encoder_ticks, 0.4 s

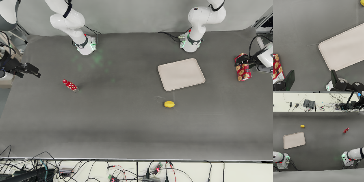R joints -5 -7 14 -106 3 88 20, 460 94 402, -19 -1 -98, -17 -98 4, 73. Camera 836 -481 1043, -34 -4 -94, -1 100 -4
1990,1970,2213,844,2086,3053,2274,73

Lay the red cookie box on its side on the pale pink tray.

2018,1946,2246,755,2103,3140,2320,73
